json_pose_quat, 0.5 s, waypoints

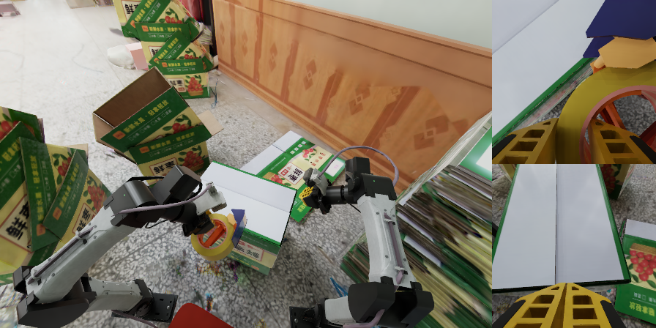R 314 -213 486, 28 73 -62, 93 -37 -2, 0. L 199 80 502, 26 -48 -84, -87 -49 1, 24. Camera -60 -41 1053, 66 4 -75, 8 -100 2
{"right": {"position": [0.314, -0.213, 0.486], "rotation": [0.251, -0.748, -0.502, -0.353], "gripper": 0.000}, "left": {"position": [0.199, 0.080, 0.502], "rotation": [0.147, 0.829, -0.483, 0.240], "gripper": 0.024}}

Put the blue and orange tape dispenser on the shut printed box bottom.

{"left": {"position": [0.308, 0.090, 0.510], "rotation": [0.088, 0.894, -0.371, 0.233], "gripper": 0.000}}
